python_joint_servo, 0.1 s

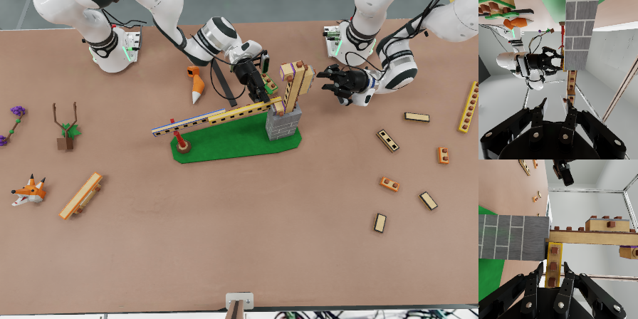R joints 41 37 37 -120 -136 96 53, 356 112 199, 90 43 -2, 0 5 100, 48. L joints 41 28 -22 -162 -80 80 8, 288 311 224, 22 -90 37, 97 24 2, 47. Camera 867 30 1046, -34 -1 -94, 2 100 -2
right.servo_j([0.721, 0.649, 0.641, -2.088, -2.381, 1.681, 0.922])
right.gripper.move(0.048)
left.servo_j([0.710, 0.484, -0.379, -2.826, -1.388, 1.388, 0.135])
left.gripper.move(0.047)

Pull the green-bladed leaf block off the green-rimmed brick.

right.servo_j([0.718, 0.645, 0.642, -2.095, -2.377, 1.676, 0.925])
